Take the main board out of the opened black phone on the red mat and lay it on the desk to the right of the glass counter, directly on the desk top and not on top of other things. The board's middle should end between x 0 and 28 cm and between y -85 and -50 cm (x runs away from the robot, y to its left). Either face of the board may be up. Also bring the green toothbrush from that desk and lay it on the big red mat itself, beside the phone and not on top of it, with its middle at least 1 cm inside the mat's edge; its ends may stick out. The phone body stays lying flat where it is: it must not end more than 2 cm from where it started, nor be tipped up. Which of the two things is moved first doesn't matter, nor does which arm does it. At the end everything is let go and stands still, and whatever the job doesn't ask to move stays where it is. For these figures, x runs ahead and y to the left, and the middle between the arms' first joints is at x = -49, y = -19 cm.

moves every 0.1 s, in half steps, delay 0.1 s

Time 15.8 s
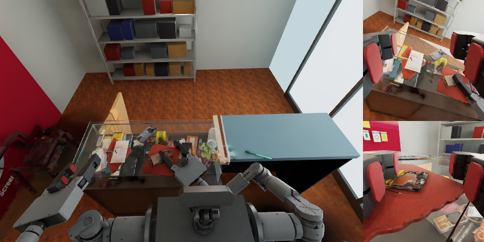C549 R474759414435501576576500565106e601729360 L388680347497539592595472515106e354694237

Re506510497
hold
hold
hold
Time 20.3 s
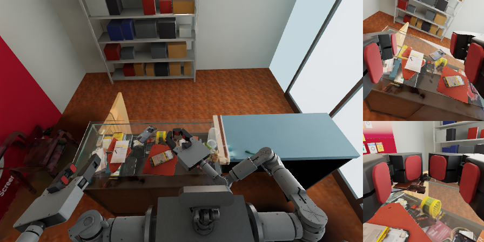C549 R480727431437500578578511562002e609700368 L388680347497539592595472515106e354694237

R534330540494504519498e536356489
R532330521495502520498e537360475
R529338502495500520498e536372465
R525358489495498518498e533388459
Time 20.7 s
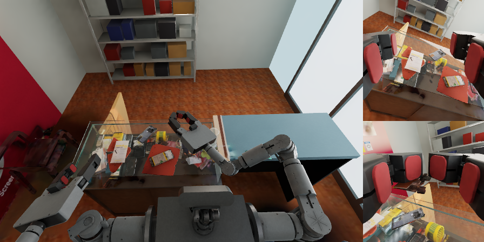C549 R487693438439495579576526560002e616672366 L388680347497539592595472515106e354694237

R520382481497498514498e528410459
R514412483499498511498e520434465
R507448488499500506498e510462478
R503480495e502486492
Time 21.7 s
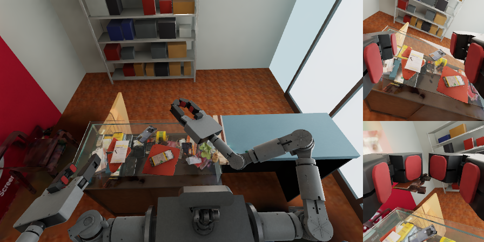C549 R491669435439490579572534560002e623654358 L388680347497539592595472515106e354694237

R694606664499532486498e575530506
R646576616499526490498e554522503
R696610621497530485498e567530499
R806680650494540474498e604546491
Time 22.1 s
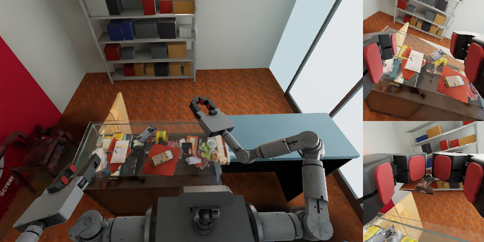C549 R521687460454495589584528546002e634659359 L388680347497539592595472515106e354694237

R739638609495532481498e578534489
R748648566491530479498e577534482
R832704547485536470498e602546466
R749654527486526480498e573532473
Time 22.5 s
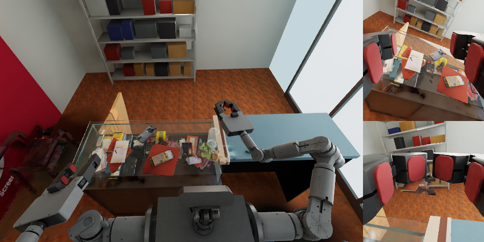C549 R578719481477506597596514522002e650666356 L388680347497539592595472515106e354694237

R704630490487518483498e558526471
R720640469485520478498e561528466
R694618468487520483498e549524471
R573548482494506494498e521510487
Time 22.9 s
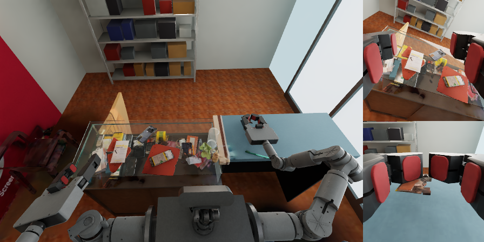C549 R627752479496520598600501504002e664672350 L388680347497539592595472515106e354694237

R508504498
hold
hold
hold
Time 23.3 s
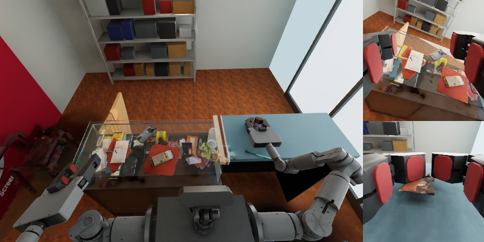C549 R632755478497521598600499503002e667674349 L388680347497539592595472515106e354694237

R500502500
R500504500
R500504500
R500506500
R500506500
R500506500
R498506499
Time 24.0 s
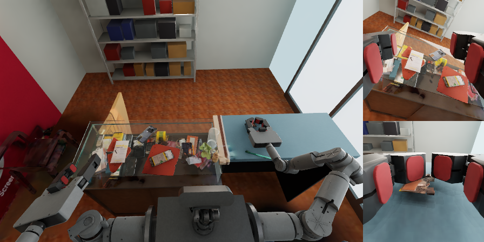C549 R632756478497521598600500503002e666674349 L388680347497539592595472515106e354694237

R498506499
R500504500
R502504501
R502504501
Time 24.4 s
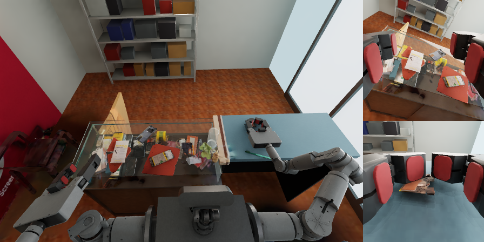C549 R632757478497521598600500503002e666675350 L388680347497539592595472515106e354694237

R500506500
hold
hold
hold
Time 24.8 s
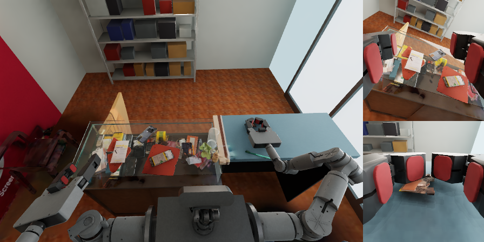C549 R632757478497520598600500503002e666675350 L388680347497539592595472515106e354694237

hold
R500500500500500500540
R500500500500500500540
R500498500500500500540
R500496500500500500540
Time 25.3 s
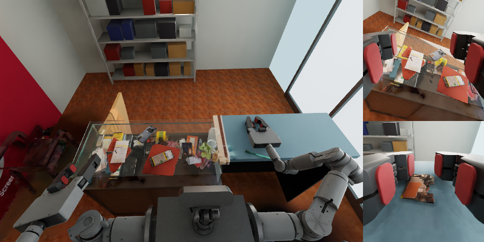C549 R632757478497520598600500503045e666675350 L388680347497539592595472515106e354694237

R500492500500500500540
R500490500500500500532
R500484500500502500521
R500480500500502500508
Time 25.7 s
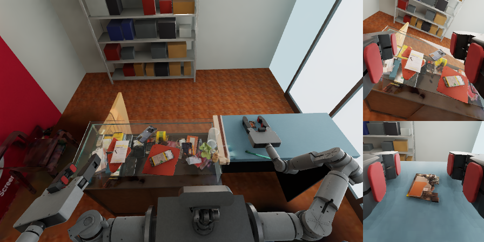C549 R631756478497521598600500504103e666674349 L388680347497539592595472515106e354694237

R502476501
R502470501
R503470499
R500468500
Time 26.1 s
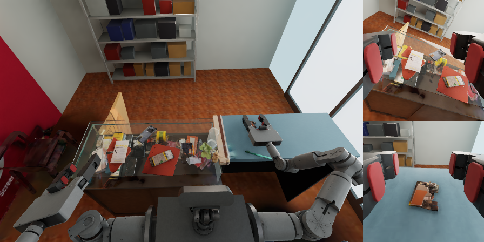C549 R631751478497521598600500503106e667671347 L388680347497539592595472515106e354694237

R500480500
R502492501
hold
hold
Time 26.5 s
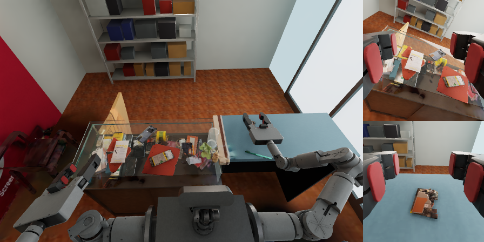C549 R630747478497520598600500503106e668669346 L388680347497539592595472515106e354694237

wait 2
Re502498497
R502500501497498498500e504494493
R502498504495498497500e508486486
R505496507493498496500e509482484
R506498506489496496500e511478476
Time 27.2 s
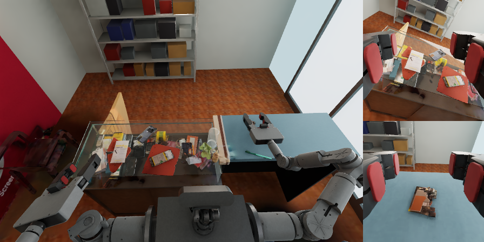C549 R631748478496523597600498504106e669667344 L388680347497539592595472515106e354694237

R504494505489496496500e514474471
R502492501487494495500e516474468
R499488497486492497500e517470462
R495482493486490497500e519470455
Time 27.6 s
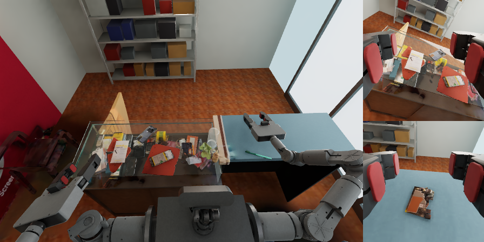C549 R632747479494532595600495508106e672662338 L388680347497539592595472515106e354694237

R489478487484488496500e520472454
R483472481485486498500e520472449
R476468473484484500500e521474447
R470462464487482499500e519478446
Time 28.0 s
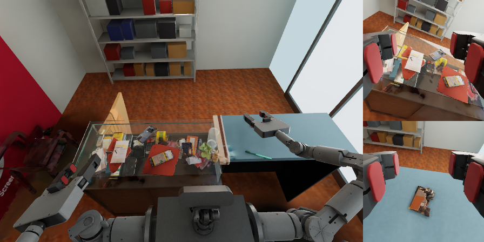C549 R629742476487542590598495517106e675656329 L388680347497539592595472515106e354694237

R460456457488480500500e519482446
R459454451488478500500e519486446
R456448445490478501500e519490446
R454448439492478502500e518492448
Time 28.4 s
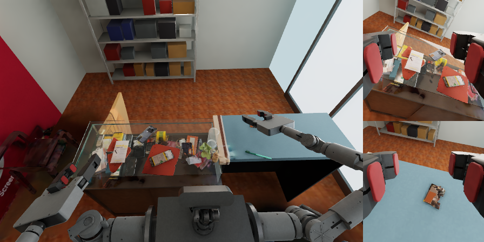C549 R623735469476549584595496530106e679653319 L388680347497539592595472515106e354694237

R455448437495476501500e516496452
R455450437496478502500e513498457
R459452439496480502500e513500461
R465458445497482501500e511502469
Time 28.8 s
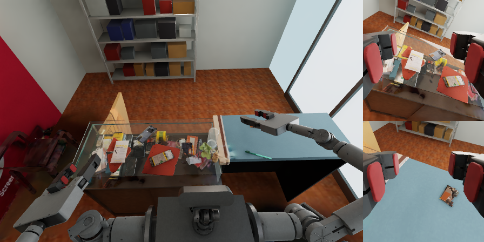C549 R612723455461552576589500546106e682652309 L388680347497539592595472515106e354694237

R471466454499484502500e508502474
R479476465499488502500e506502481
R487482479499492502500e504500489
R495494488e501500494
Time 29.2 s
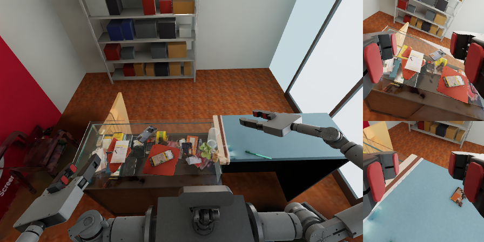C549 R607717448454552571584501554106e684652304 L388680347497539592595472515106e354694237

R499498495
hold
hold
R498500496
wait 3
R502508497499498497500e497498501
R504532484494492490500e496496507
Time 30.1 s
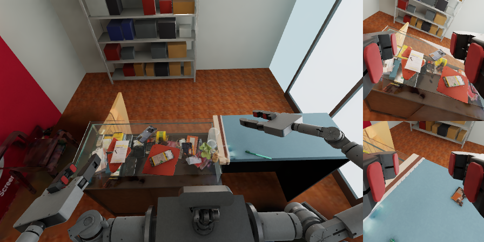C549 R607716446453553571583501555106e684652304 L388680347497539592595472515106e354694237

R507562467488482484500e496498516
R511584449486472480500e493498524
R512594431484466479500e491498527
R508588417484460479500e489500531
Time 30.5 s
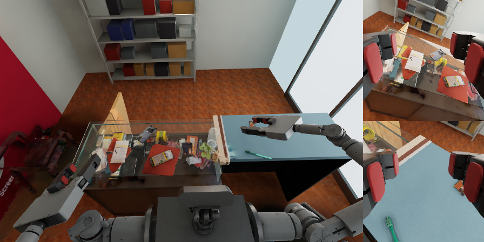C549 R609729438450564559573495568106e682651307 L388680347497539592595472515106e354694237

R506578409485456482500e489500535
R504564405485456487500e488502537
R502546409486458492500e489504535
R500530419490462497500e490504529
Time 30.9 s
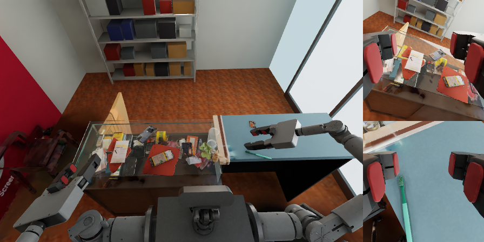C549 R611745420444575534549496587106e680651314 L388680347497539592595472515106e354694237

R499516437494472499500e494504519
R497506461497484501500e497502510
R499504486500494500500e498500503
R499500497
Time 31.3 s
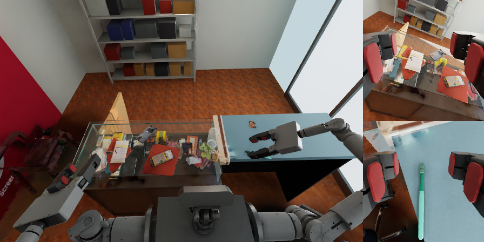C549 R611748408440577521533499594106e679652318 L388680347497539592595472515106e354694237

hold
hold
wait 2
R493508500497500501460
R488516500500500500460
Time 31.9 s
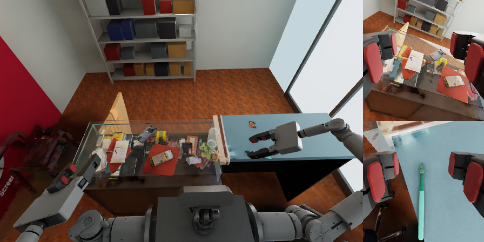C549 R610748408439577521532499595078e679652318 L388680347497539592595472515106e354694237

R487522499500500500506
R486520501
R487520502
R486520501500500500514
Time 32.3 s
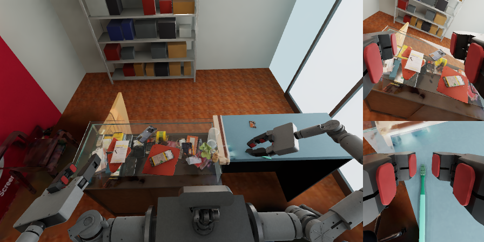C549 R608751409439577521532499595051e679653319 L388680347497539592595472515106e354694237

R487518502500500500487
R492516502500500500494
R497514501500500500516
R500514500500500500486
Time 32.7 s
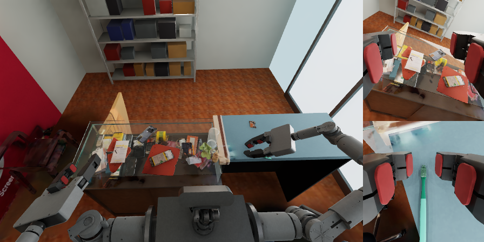C549 R606755409439577521532499595034e679653320 L388680347497539592595472515106e354694237

R499512502500500500508
R500510500500500500486
R500506500500500500478
R500502500500500500485
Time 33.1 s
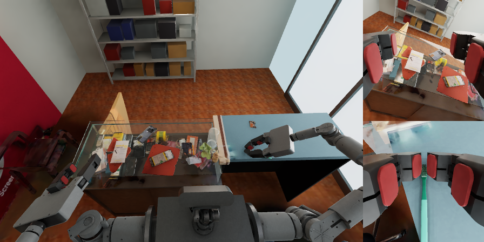C549 R605757409439577521532500595013e679654320 L388680347497539592595472515106e354694237

hold
hold
hold
hold
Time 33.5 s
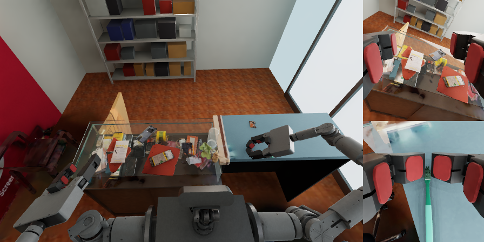C549 R605757409439577521532500595002e679654320 L388680347497539592595472515106e354694237

R500488500
R500478500
R500474500
R500472500
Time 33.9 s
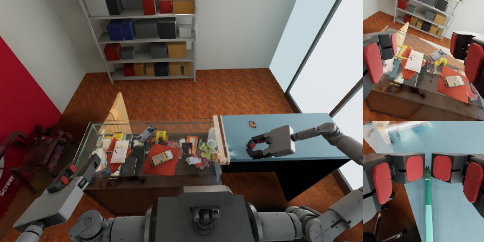C549 R606756409440577521533500594002e679653320 L388680347497539592595472515106e354694237

R500478500
R500478500
R500474500
R500470500
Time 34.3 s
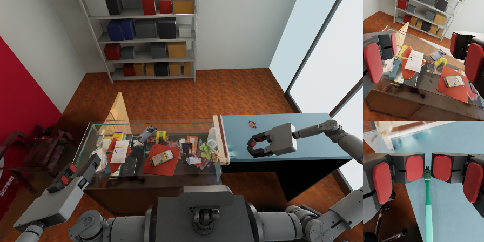C549 R606751409439577521533500594002e678652319 L388680347497539592595472515106e354694237

R500482500
R500494500
hold
hold
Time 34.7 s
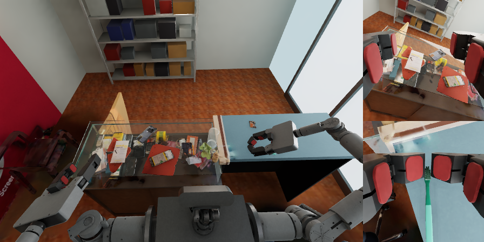C549 R605747409439577521533500594002e677650319 L388680347497539592595472515106e354694237

hold
R480482502502498501498e493492505
R427430507502490504498e470476520
R356370498502480508498e442458541
R290326468502470513498e416444551
R258312424498460515498e397442552
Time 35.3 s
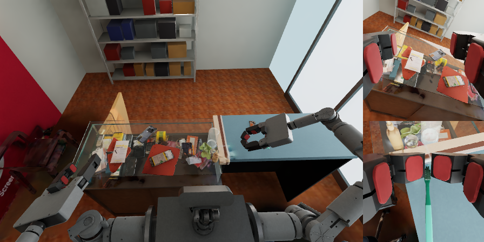C549 R586729409435574516524500597002e669645324 L388680347497539592595472515106e354694237

R252320377494454515498e385446547
R278348348491456511498e390454536
R333390349492462507498e412468521
R404436399494476503498e445482512
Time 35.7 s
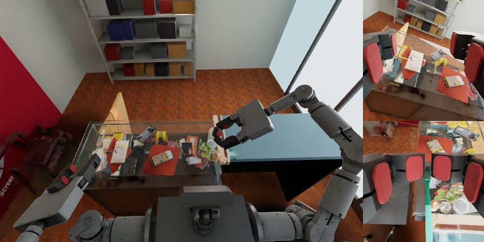C549 R538694383426567492493505600002e649635332 L388680347497539592595472515106e354694237

R464476459497490501498e477492503
R493496492
hold
hold
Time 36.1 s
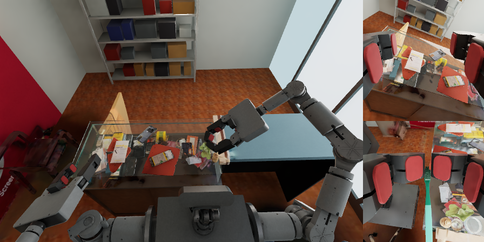C549 R530688374427566485486507599002e642633334 L388680347497539592595472515106e354694237

hold
R489512507e493502505
R458542525500502496498e467506525
R421582542501502491498e432514546
R384620549501500487498e397528563
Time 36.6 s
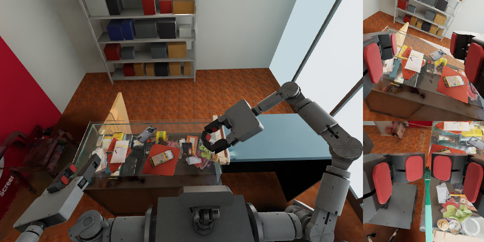C549 R524694378428568486487507599002e637634337 L388680347497539592595472515106e354694237

R357652545503498486498e371544569
R337672524505494487498e356558563
R328678498506490490498e349572550
R327670468507488492498e354578534
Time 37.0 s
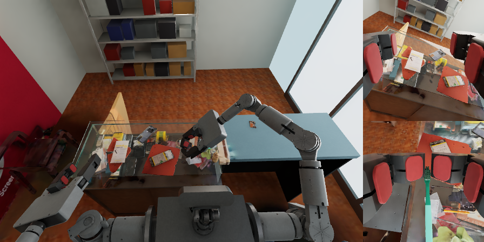C549 R494726386435575487485505599002e612643349 L388680347497539592595472515106e354694237

R334648444506488497498e368576514
R355620435505490499498e389568501
R387584435504490500498e416554494
R433548457503494502498e451532493
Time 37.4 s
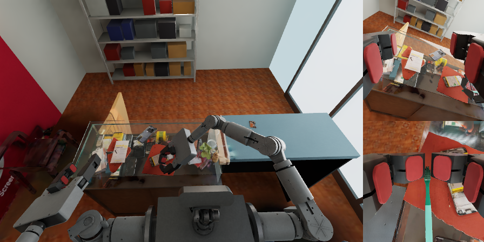C549 R463754375438577485478501597002e587657352 L388680347497539592595472515106e354694237

R473518482e481512496
R494504499
hold
hold
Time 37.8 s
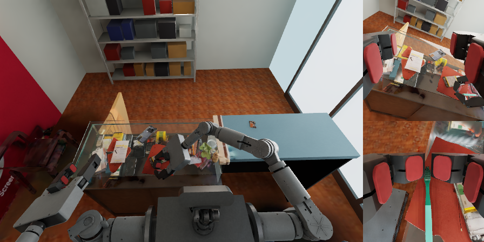C549 R457758371438577485476500597002e582660352 L388680347497539592595472515106e354694237

hold
R500502500
R500504500
R499506502
R499506502
R499506502
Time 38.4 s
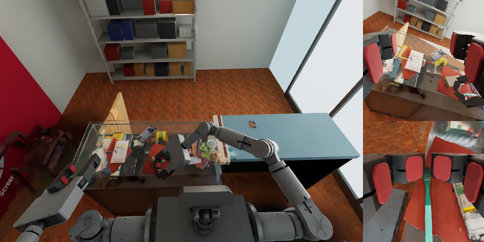C549 R457758372437577485476499597002e582661352 L388680347497539592595472515106e354694237

R499504502
R499504502
R500504500
R502506501
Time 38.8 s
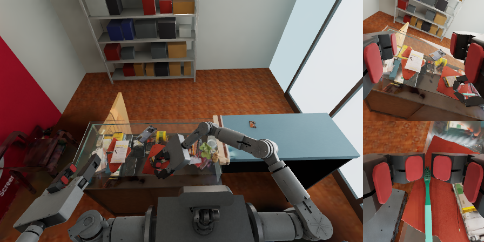C549 R456759373437576485476499597002e582662352 L388680347497539592595472515106e354694237

R499504502e502512508
R500504500e502512508
R500506500
R500506500
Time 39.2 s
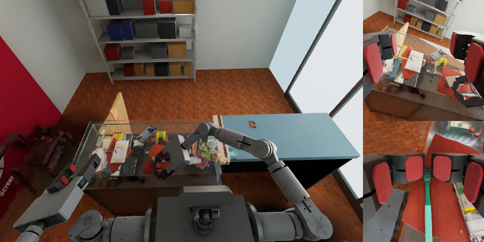C549 R456760373437577485476499597002e582663353 L388680347497539592595472515106e354694237

hold
hold
hold
hold
R502498501500500500528
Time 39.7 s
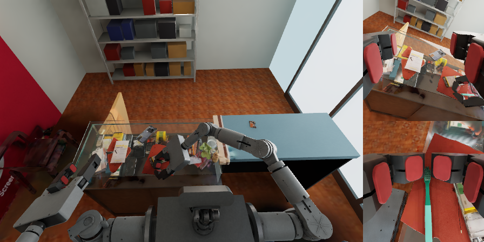C549 R456761373437577485476499597002e582663353 L388680347497539592595472515106e354694237

R502494501500500500528
R500492500500500500527
R498490499
R500488500
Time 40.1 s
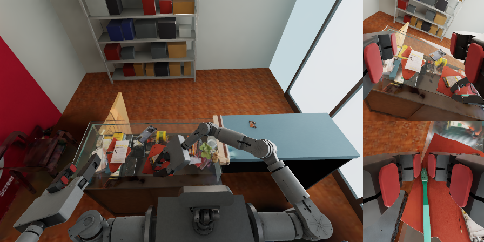C549 R456760373437577485476499597025e582663353 L388680347497539592595472515106e354694237

R500484500500500500510
R500478500498500499509
R500474500
R498474499500500500540
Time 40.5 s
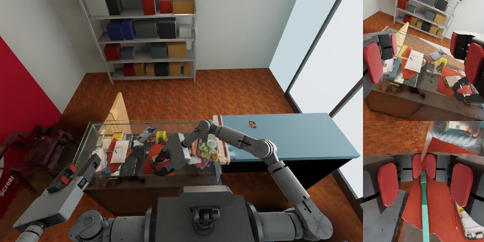C549 R457756374438577485477500597026e582662352 L388680347497539592595472515106e354694237

R498472499500500500540
R501480498500500500540
R501480498500500500539
R500474500500500500523
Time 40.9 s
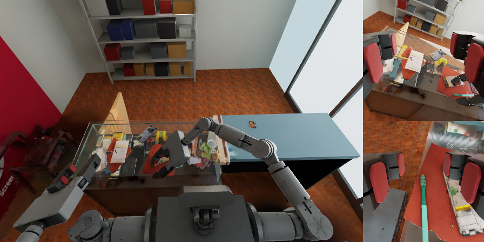C549 R456752373438577485476500597085e581660351 L388680347497539592595472515106e354694237

R499472502500500500505
R500480500e503500502
R499492497e506502506
hold
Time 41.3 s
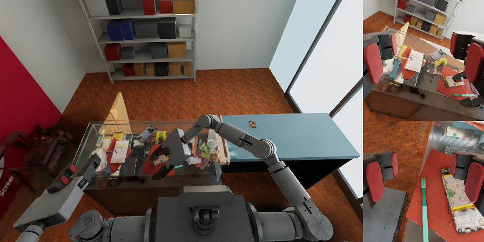C549 R456747373438577485476500597106e581659350 L388680347497539592595472515106e354694237

hold
hold
hold
hold
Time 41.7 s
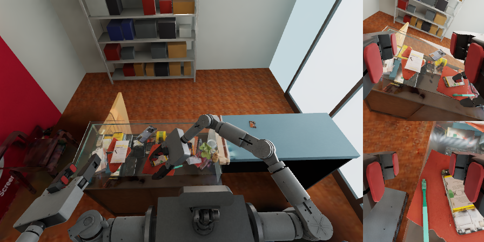C549 R456746373437576485476500597106e581659351 L388680347497539592595472515106e354694237

hold
hold
hold
hold
